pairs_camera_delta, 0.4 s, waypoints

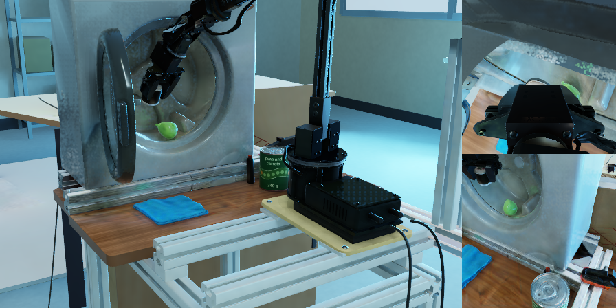R -150 -123 1098, -50 73 47, 57 -14 81, 35. Camera 392, 0 -96 -27

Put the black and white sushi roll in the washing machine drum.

position x=-31 y=+27 z=+45 rotation rx=+2.1 ry=-1.4 rz=+1.7 grip=-35
